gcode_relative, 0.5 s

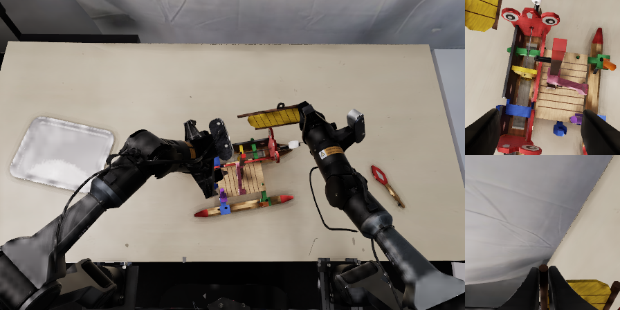R 367 -176 256, 93 23 -28, -17 -40 -90, 6. L 255 21 226, 25 -46 -85, -95 -30 -12, 59. Camera 7 2 933, 34 -2 -94, 0 -100 2

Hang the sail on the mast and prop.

T1 G91 G1 X-31.2 Y48.6 Z-15.4 A-2.6 B-5.6 C7.3 S0.0
T2 G91 G1 X0.0 Y0.0 Z0.0 A0.0 B0.0 C0.0 S59.9
